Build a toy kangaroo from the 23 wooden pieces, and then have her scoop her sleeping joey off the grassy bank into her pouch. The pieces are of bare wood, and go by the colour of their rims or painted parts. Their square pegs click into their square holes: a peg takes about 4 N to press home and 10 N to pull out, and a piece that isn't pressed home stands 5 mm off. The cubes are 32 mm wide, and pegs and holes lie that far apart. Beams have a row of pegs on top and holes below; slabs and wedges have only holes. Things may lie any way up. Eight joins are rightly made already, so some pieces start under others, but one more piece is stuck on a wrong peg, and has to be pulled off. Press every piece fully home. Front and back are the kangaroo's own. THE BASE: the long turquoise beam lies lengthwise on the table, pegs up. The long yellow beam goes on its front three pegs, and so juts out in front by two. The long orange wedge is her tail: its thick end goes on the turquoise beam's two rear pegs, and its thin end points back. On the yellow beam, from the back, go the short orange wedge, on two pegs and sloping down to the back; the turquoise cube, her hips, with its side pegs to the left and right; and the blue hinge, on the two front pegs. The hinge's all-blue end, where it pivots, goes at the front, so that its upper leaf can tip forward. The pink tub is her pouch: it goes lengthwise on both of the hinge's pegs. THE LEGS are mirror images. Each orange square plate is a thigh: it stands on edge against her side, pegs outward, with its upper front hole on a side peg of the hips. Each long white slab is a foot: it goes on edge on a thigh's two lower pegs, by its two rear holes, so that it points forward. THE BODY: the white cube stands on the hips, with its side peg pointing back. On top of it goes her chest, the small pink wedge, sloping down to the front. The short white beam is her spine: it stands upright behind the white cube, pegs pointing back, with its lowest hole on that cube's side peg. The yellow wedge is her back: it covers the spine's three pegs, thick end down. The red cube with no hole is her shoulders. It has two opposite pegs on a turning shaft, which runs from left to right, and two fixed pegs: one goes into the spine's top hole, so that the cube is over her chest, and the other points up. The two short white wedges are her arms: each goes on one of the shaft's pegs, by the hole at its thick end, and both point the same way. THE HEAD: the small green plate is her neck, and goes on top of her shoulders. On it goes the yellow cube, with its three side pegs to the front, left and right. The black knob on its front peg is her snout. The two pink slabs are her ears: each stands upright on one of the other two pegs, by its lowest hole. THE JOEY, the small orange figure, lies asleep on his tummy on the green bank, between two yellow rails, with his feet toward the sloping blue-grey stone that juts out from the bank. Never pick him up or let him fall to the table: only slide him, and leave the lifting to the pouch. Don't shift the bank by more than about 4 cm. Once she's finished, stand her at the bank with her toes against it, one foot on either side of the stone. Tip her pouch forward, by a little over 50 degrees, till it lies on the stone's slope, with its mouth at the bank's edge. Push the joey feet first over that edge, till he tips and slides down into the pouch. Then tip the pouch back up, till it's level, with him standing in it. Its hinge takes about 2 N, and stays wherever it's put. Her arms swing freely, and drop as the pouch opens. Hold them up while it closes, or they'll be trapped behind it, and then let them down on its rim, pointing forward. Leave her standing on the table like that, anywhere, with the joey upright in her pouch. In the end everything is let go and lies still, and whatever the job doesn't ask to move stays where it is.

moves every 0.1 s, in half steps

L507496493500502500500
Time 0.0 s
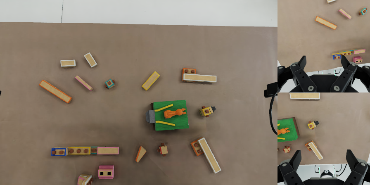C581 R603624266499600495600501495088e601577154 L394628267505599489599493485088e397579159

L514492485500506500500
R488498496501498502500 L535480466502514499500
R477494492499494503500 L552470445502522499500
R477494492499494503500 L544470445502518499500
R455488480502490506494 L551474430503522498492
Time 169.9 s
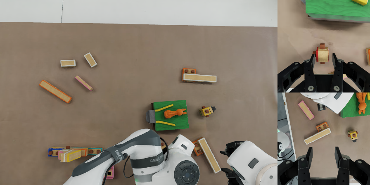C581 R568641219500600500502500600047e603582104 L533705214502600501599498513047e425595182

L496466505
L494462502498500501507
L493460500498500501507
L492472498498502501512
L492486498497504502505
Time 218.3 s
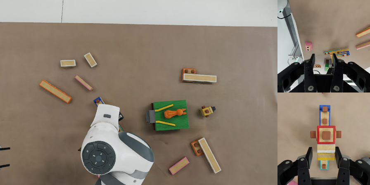C581 R471681250487597522582498557048e573587169 L399651221555583500487509599048e400582110

R497500502 L500494510
R501492502 L499490523504502502500
R503474498 L498480550506508505500
R508460494 L499474576507512510500
R512458489 L499478579505512511500
R517446483 L496492593506514515505
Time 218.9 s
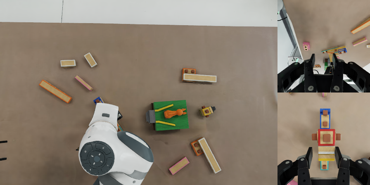C581 R470678251486596523582498557048e573587168 L399646228553585501491504600048e398580115

R521434478 L493506602508516519505
R523426474 L491512603509518520500
R525426473 L491526603510522522500
R524432471 L490536602510522525500
R523438470494498502500 L490546602510524525500
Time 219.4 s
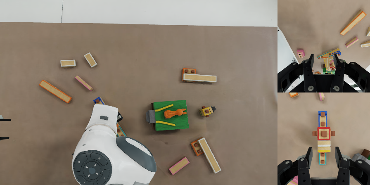C581 R472667250488596525583496556048e575585165 L399649244543590500504498600053e397577129

R519456472492498503500 L493538578508518519500
R516468474492496503500 L494540575508518519500
R517476476491496501500 L490542577509520520500
R516478477491496501500 L490548587510522522500
R516480477491496501500 L492538573508518519500
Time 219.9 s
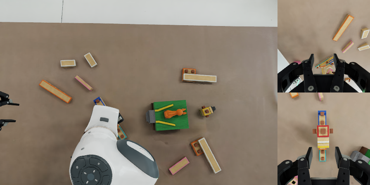C581 R473662249488596525583496555048e576584163 L398656257532595500517494598053e396577141

R514482478492496503500 L494546575507518517506
R514486478492496503500 L492554576508520519506
R514488478494496502500 L491562582508522521505
R514488478494496502500 L493548563506516515500
R514488478494496502500 L493556561505516514500
